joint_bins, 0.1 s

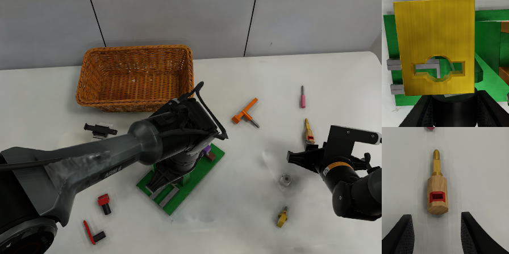R joints 11 99 -10 20 -48 -1, 305 -309 50, 77 -15 -61, -19 -98 -1, 35. L joints -53 114 -79 13 63 -107, 258 25 92, 13 13 -98, 70 -72 0, 31. Camera -1 15 684, 52 -4 -85, -9 -100 0

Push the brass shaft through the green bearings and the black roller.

128 128 128 128 128 128 88 128 129 127 128 127 128 0
